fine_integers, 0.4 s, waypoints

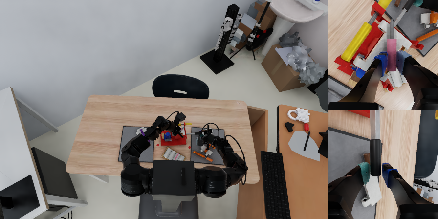R 347 -188 68, 61 47 -63, 70 4 71, 15. L 331 -40 152, 11 -47 -87, -74 -63 24, 13. Camera -111 17 1246, 47 2 -88, 2 -100 -2
34687,-18760,6827,16266,20996,12208,1459,33089,-4032,15158,24865,-10680,4199,1261

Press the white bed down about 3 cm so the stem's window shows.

34514,-17177,6701,16279,21023,12326,0,33110,-4050,15174,24864,-10675,4205,0
